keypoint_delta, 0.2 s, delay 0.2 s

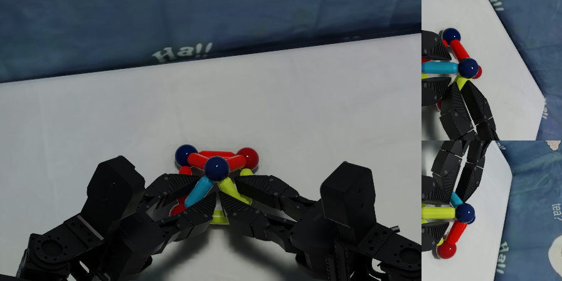R 33 713 243, -69 50 52, 68 20 70, 27. L -17 716 244, 56 62 56, 72 -1 -70, 26. Camera 761, 0 91 41, 100 0 0

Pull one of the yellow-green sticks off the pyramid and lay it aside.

R499499500518506519481495481 L500498501480501518518501481
